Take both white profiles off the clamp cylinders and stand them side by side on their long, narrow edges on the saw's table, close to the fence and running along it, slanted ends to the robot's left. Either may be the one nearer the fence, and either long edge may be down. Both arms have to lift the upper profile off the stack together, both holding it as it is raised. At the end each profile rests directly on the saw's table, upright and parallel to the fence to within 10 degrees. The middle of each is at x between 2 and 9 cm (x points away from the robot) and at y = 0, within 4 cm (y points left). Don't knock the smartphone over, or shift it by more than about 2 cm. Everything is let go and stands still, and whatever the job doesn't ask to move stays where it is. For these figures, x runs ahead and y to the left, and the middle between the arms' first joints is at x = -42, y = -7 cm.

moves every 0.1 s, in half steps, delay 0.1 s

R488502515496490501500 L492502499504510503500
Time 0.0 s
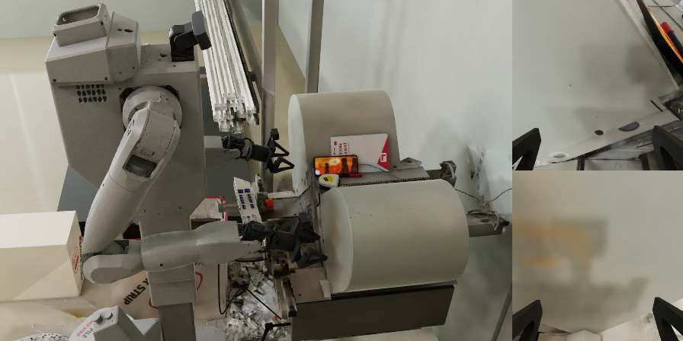C534 R551782569594532513513502401089e392776554 L534783689593534513514498401089e377776662

R476504527493480505500 L486500500505520505500
R458510543489472507500 L474502501509526509500
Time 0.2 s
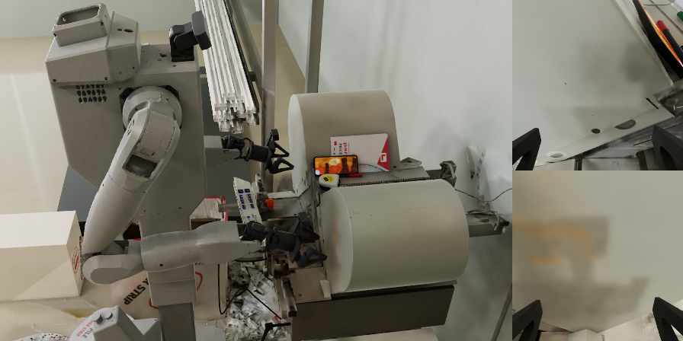C534 R550783571593533516517501401089e391776552 L534783687593535508509498400089e376776664

R447508545487472506500 L469500506511526510500
R454508542491478507500 L474498501507520505500
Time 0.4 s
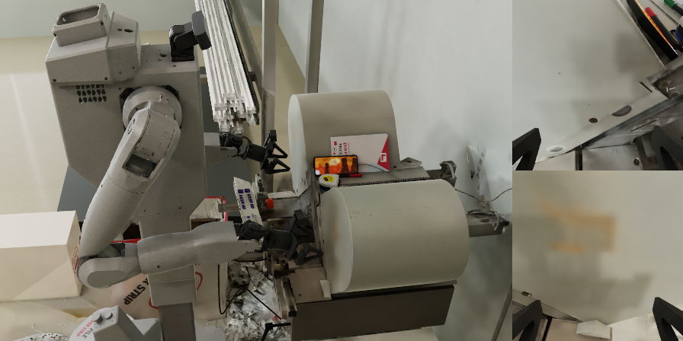C534 R546783575591535524526499403089e389774547 L531784687592538501500501400089e373774671

R456510541493480507500 L474500501507518505500
R453510546491480505500 L472502500507518505500
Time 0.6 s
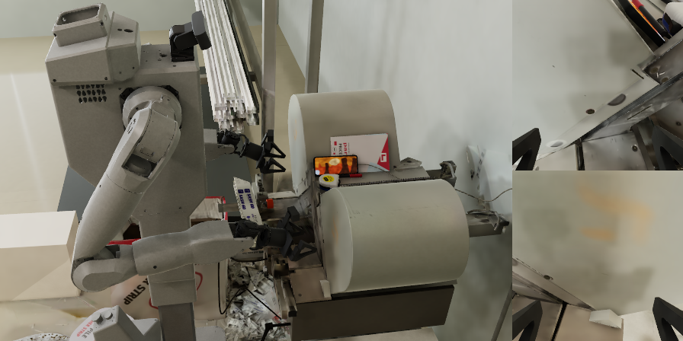C534 R541784580588538529533497406089e387772542 L528785687591540495493503400089e370772677

R446510557491476505500 L468502496507522505500
R443514551491478507500 L467502502507520505500
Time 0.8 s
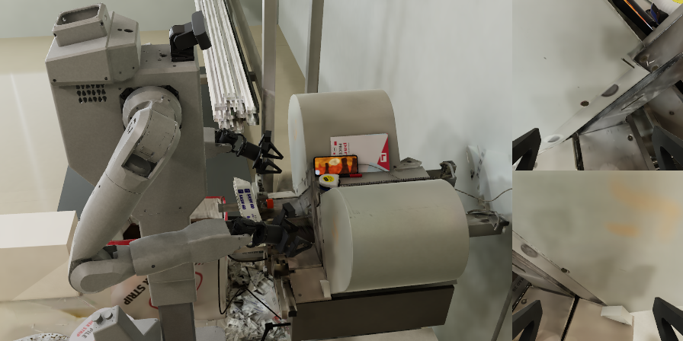C534 R537785585585539535539495408089e385771539 L525786686590542489486504401089e368770682

R445514549491478507500 L466504499507520507500
R446512553491478505500 L468502498507522505500
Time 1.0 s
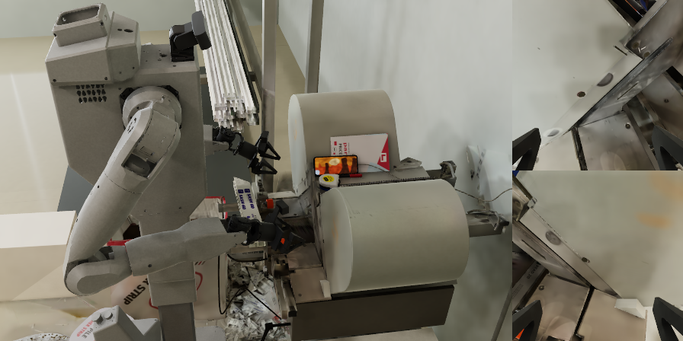C534 R531786590582542540546494411089e383769536 L521787686588545484479505402089e365768687

R446514553491476507500 L466504497507522505500
R447516551489476507500 L466506497507522507500
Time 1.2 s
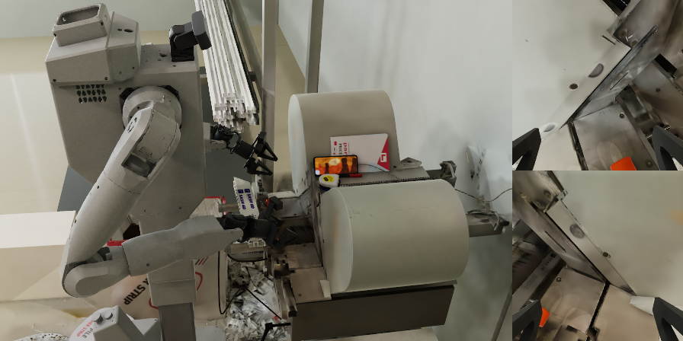C534 R527787595579543543551493414089e382768533 L519788685586546479474506404089e363766691

R451514546489478505500 L468504496507522507500
R451516548489476505500 L464506495509524505500
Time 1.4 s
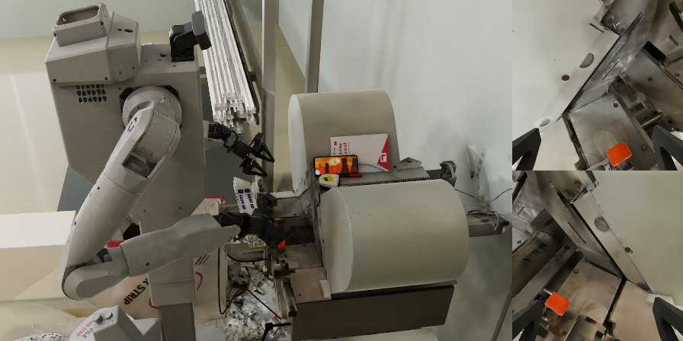C534 R521788602573547549559492420089e382766529 L514789684582550473465507407089e360762698

R449518550489472507500 L460508495509528505500
R470512530491480505500 L470506496507520505500
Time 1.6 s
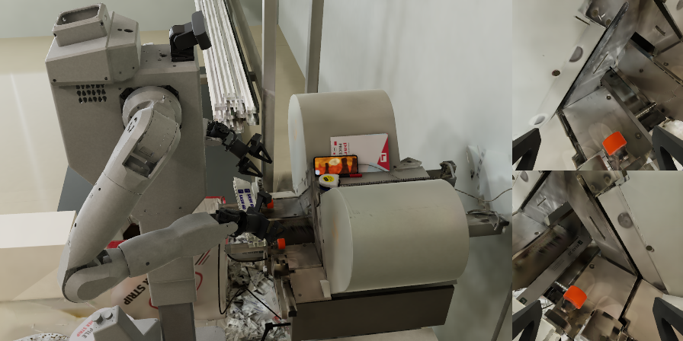C534 R515791607568550554566491426089e383765526 L511790683579552467456508410089e359758703

R479508523491478505500 L472508498507520507500
R478508529489474505500 L465512493509526507500
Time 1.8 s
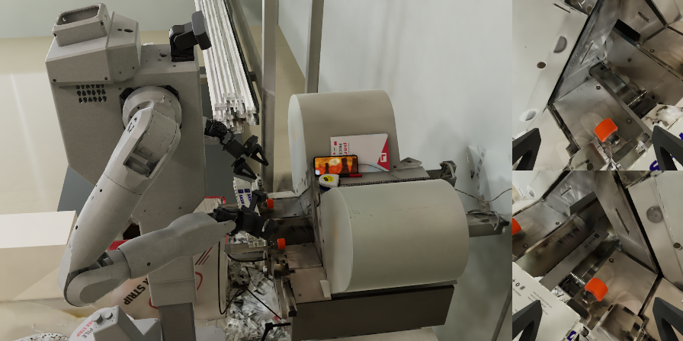C534 R511792610562553558572491431089e385765522 L507791683575555462450509414089e358755708

R471512536487466504500 L459516490511532510500e499466554
R476512529487468504500 L460518495511532510500e505468553
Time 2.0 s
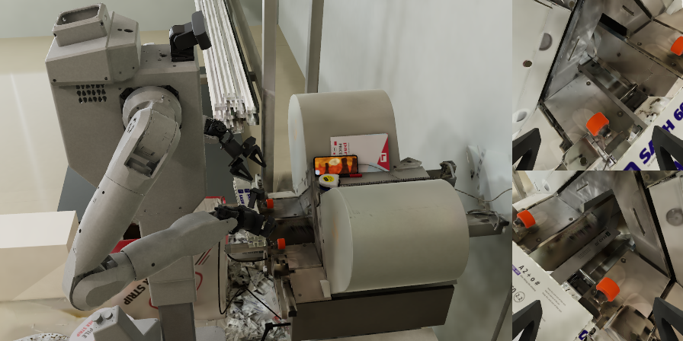C534 R508793614555556562579491439089e389766518 L503793681569558456441509420089e357752713

R485512522487468504500 L473514494509532507500
R487512518487468506500 L476516495511532508500
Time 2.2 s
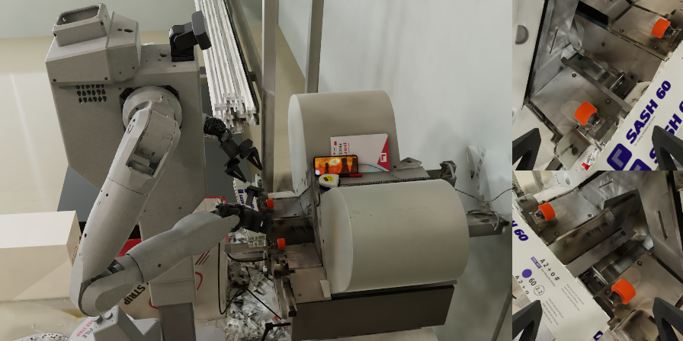C534 R505794618546559566585491448089e395766514 L499795680562561450432509427089e358749718

R492512513485468504500 L482514498513532508500
R499510510485468504500 L485512494511532510500
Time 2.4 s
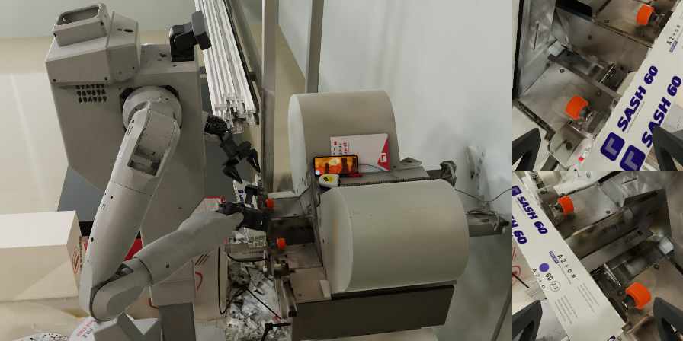C534 R503795620539562569590492456089e400767511 L497796680556564447427509433089e359747723

R499510510487468504500 L493508495509532507500e545490553
R501510506487470504500 L496508499511534508500e552492551
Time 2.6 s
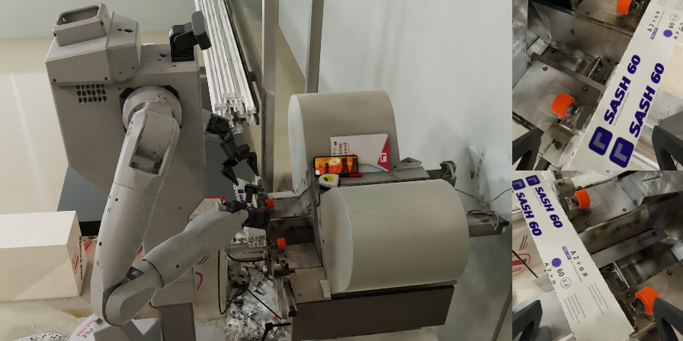C534 R501796622529565570594493467089e408767507 L494798678547567443419507441089e363744729

R503510504485470504500 L500508500511532508500
R503510504485470504500 L501508496509530507500
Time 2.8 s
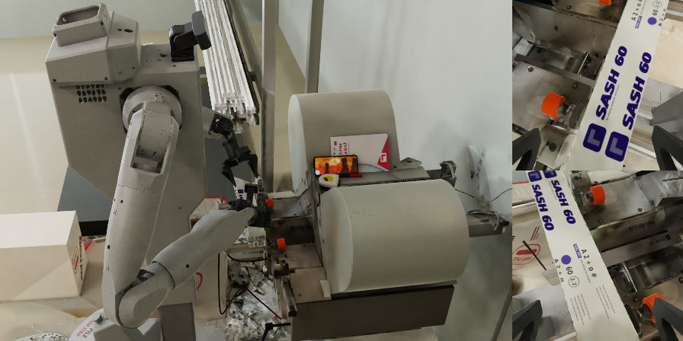C534 R499798624517569571598495481089e418768504 L492800677536571439411505454089e368743734

R512504500490482499500 L508500503508520501500
R514506498492484499500e542502500 L510502503506518501500
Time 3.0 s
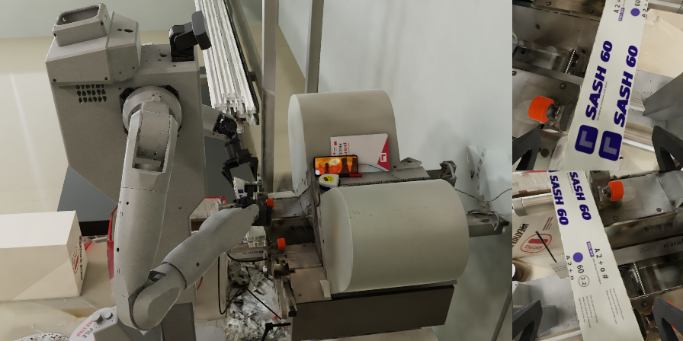C534 R498799625510571570599497490089e424768503 L491801677529573438408503461089e372742738

R500512502492480503500e544504502 L502506498505520505500
R497512506491480505500 L504506499507520505500
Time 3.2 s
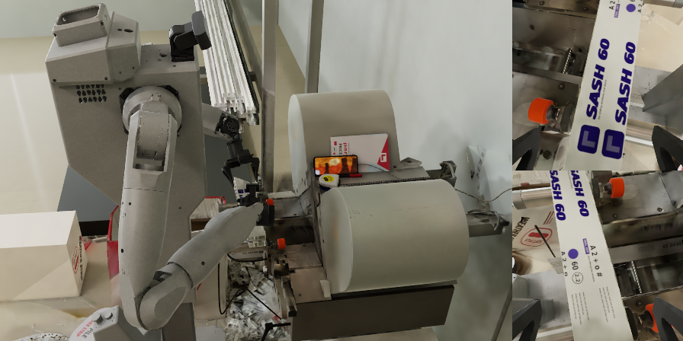C534 R500799624507573568600495494089e429768502 L492802677525574438406504466089e375742741

R512504504492478503500 L512500504510524503500
R514506500490472503500 L512502502509530505500
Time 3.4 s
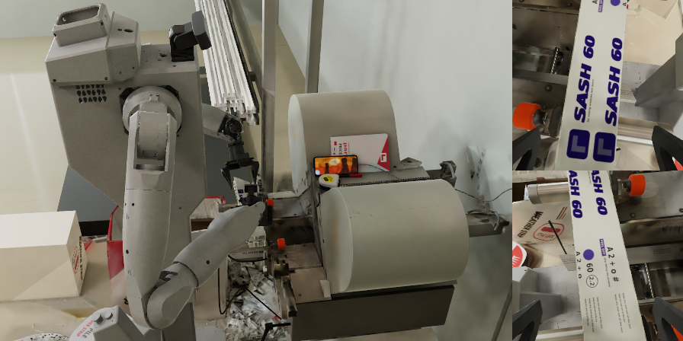C534 R497801626497575566600500505089e434768503 L490804675516576437403500475089e381741744

R515504496492482499500 L514498504506520501500
R519500494497496496500 L521490511504506497500
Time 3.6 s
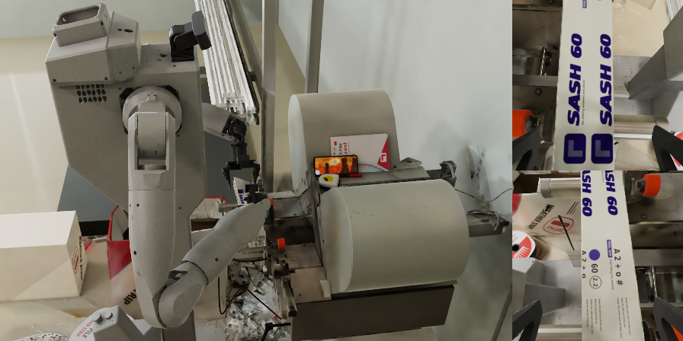C534 R497802626490576564599502514089e440768503 L490805675507578438401497485089e385741747

R509500493 L511492506
R496502497 L502496498
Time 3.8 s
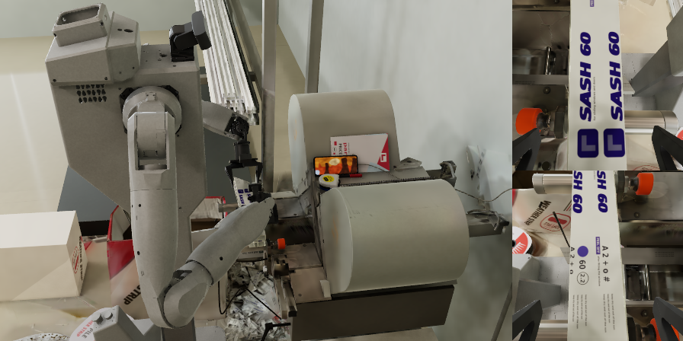C534 R500801626491577563599500514089e443768503 L492804676508578438401499486089e387741748

L504496501
L506496503
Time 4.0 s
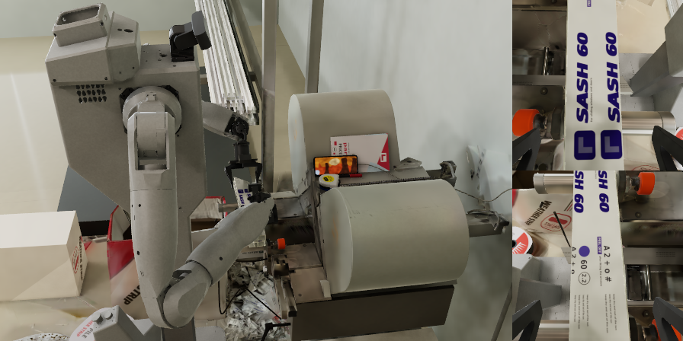C534 R499801626491577563599500514089e443768503 L491804676507578438401498486089e387741748

L504498501
hold
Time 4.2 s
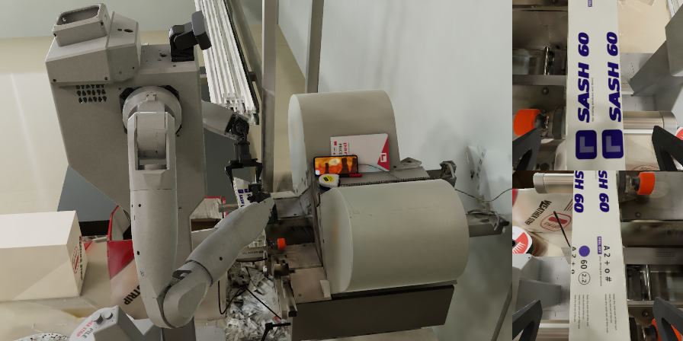C534 R499801626491577563599500514089e443768502 L491804676507578438401499486089e388741748

hold
hold
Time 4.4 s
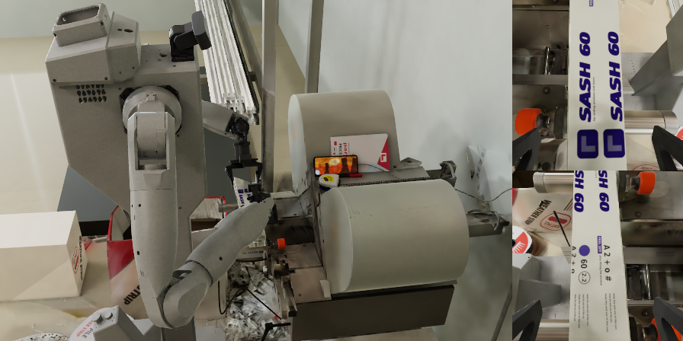C534 R499801626491577563599500514089e443768502 L492804676508579439401499486089e388741748

hold
R499508510 L501506490500498498495
R497516520500498500500 L503514480500498500495
R496524528 L504522472
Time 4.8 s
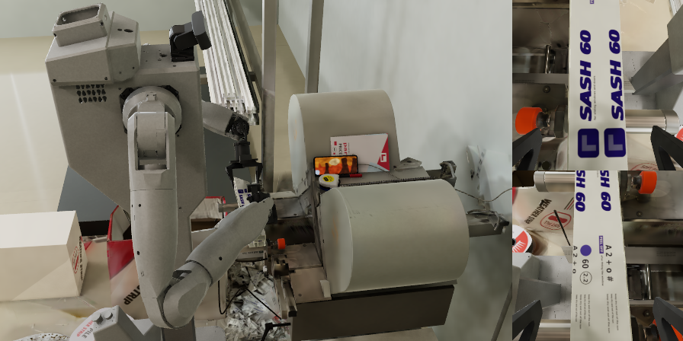C534 R499802626491577563599500515089e443768502 L492804676508579439401499486087e388741748

R500528532500498500500 L508526471498498500500
R504524531500498500489 L511526477500496498493
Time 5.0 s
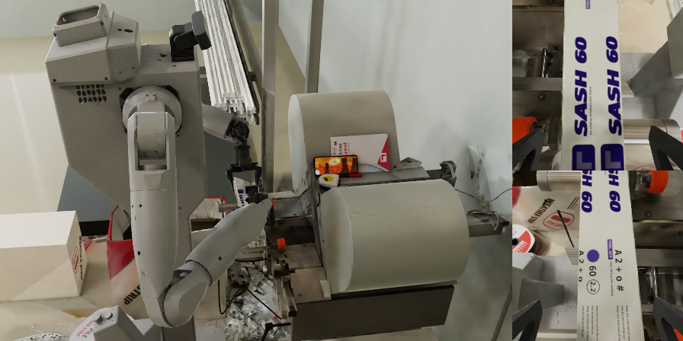C534 R497805628489578562599501516089e442769504 L491806673507579439401499486084e388743746

R506522527502498498489 L507524481498496498493
R508514519502500498484e495514524 L504516482498498500487
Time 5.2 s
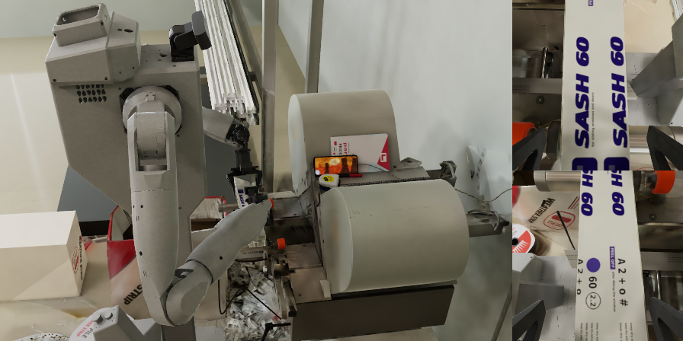C534 R496808631488578562599501517081e443771507 L492809671508579439401499485079e389746744

R504510513500500500491e491512521 L504514488500498500491
R501504510500500500460 L505506495500498500460
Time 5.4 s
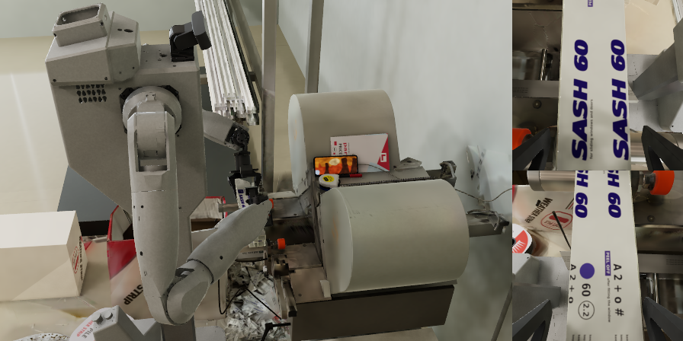C534 R497810633489578562599500517070e443772509 L492811669509579439401499485070e389747743

R501502506502500500460 L503502496498500500460
R502500502502500500460 L502500498498500500460
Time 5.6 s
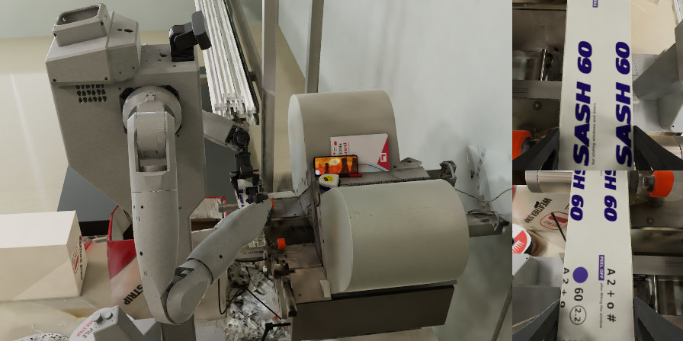C534 R498810633489578562599500517056e442772510 L493811669509579439401499484056e389748742

R502500500500500500460 L502502498500500500460
R502498500500500500460 L500500500500498500460
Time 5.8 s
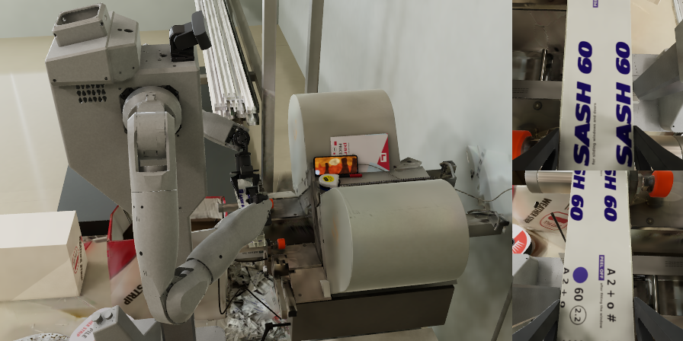C534 R498810633490578562599500517056e442773510 L493811669509579439401499485056e389748742

R502496500 L500496498
R502478500 L500478498
R504462501e501504506 L502464498
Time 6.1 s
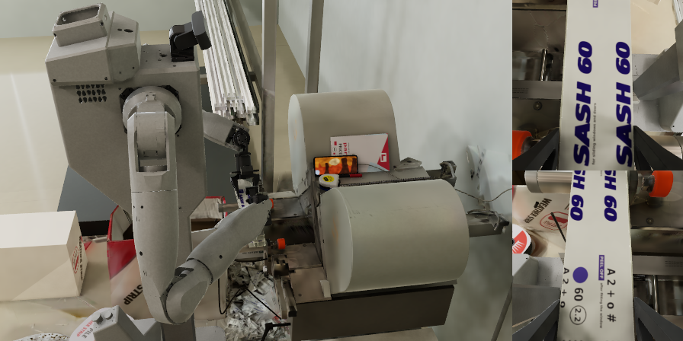C534 R497810633489578562599500517056e442773510 L493811669509579439401499484056e389748742

R514436504e513504510 L514438500
R523420507 L524422503
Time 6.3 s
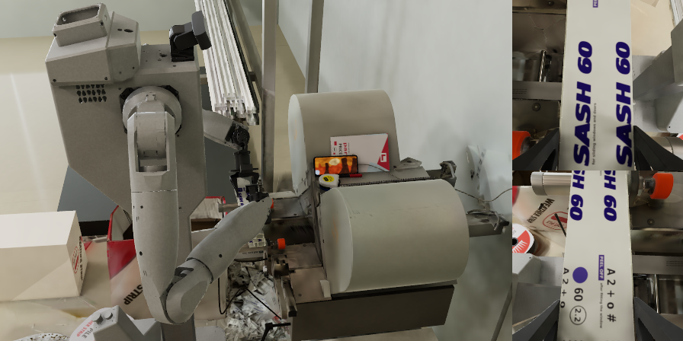C534 R497806633488578562599501517056e442773510 L492808668508579439401498484056e389747743

R533422508 L535422507
R545426508 L546426506
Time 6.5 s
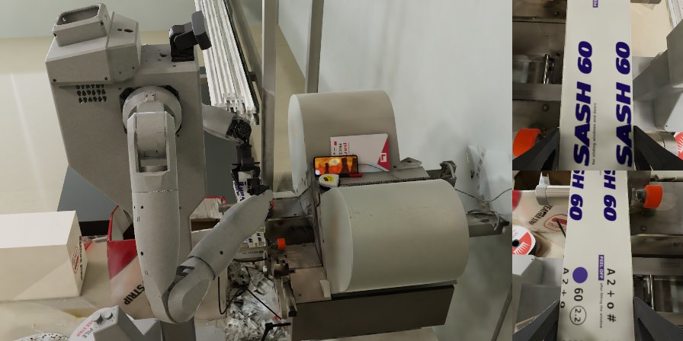C534 R499799633488578561599502517056e445773511 L494801669507579439401497484056e391746745

R531456506 L534456505
R516480504 L518478502
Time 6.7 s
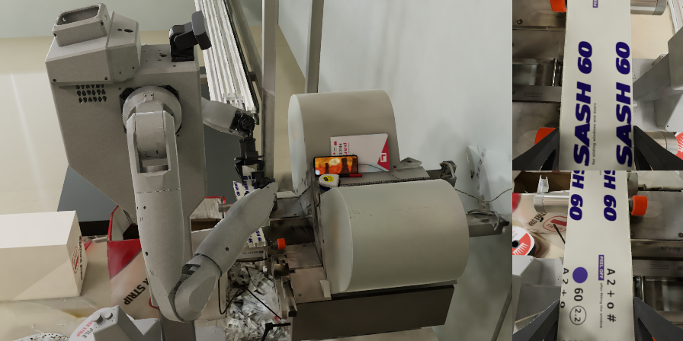C534 R503794634489578562599501517056e449773512 L498795669508579439401498484056e394746746

R504494501 L504496501
hold
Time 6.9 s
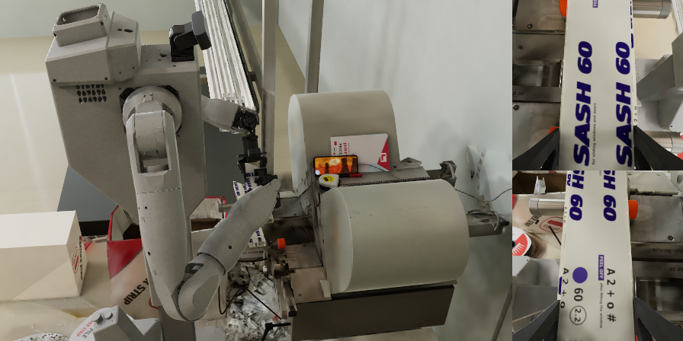C534 R505792634490578562599500517056e451773513 L500793669509579439401499484056e395746746

Re493504505
Re493504505
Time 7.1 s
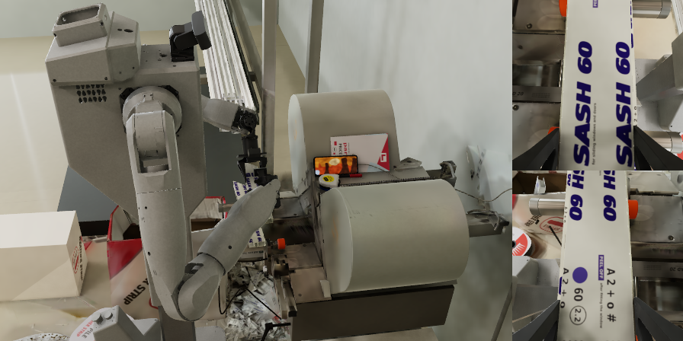C534 R504792634490578562599500517056e451773513 L499793669509579439401499484056e395746746

hold
R504500501500500500529 L504500499
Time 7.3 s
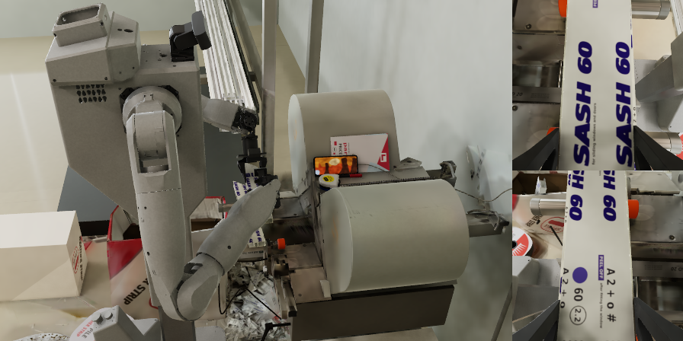C534 R504792634489578562599500517056e450773513 L499794669509579439401499484056e395746746

R508498497500500500529 L508498497
R517500494496502499527 L515498492502500484490
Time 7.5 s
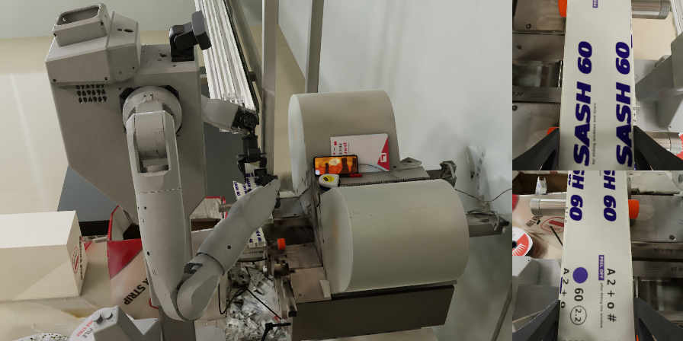C534 R504792634489578562599501517068e450773513 L499794669509579439401498484056e395746746

R523500491492502499507e511504512 L522496489505502466490
R529498492490502497500e518504515 L519494482505502460490
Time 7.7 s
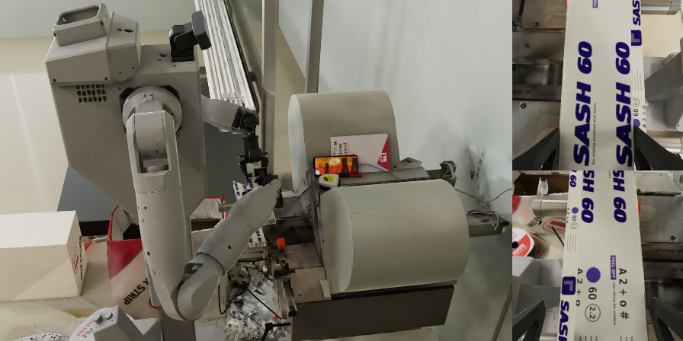C534 R504792634488578562599501517084e451773513 L501794670512580441401502483056e395746746

R533498496490502497500 L513498476503502462490
R533498496490502497500 L517496476503502462490
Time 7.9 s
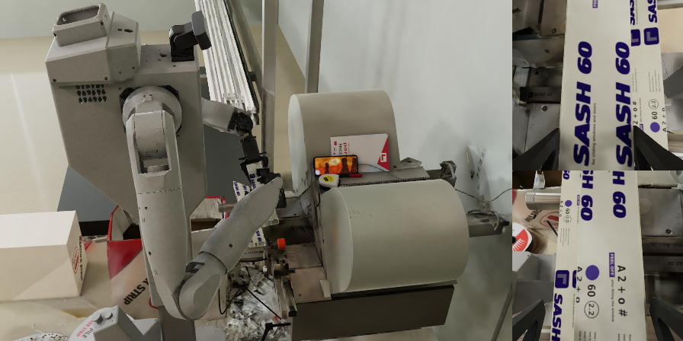C534 R507792633489580559599501516084e452773514 L504794669524579443403517484056e392746745

R537498497488502496500 L521496479505500462490
R535498497488502496500e525504522 L523496479505500462490
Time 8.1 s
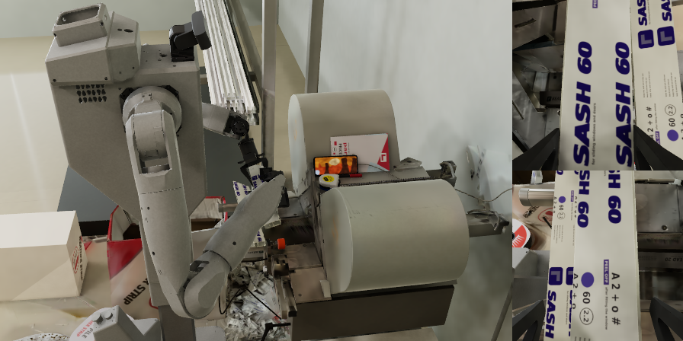C534 R510792633490582556599501516084e456773515 L507794668537575445407534485056e388747743

R534500499490502497500e521508527 L521496477503502462490
R534498505492504497500 L521496477503502462490
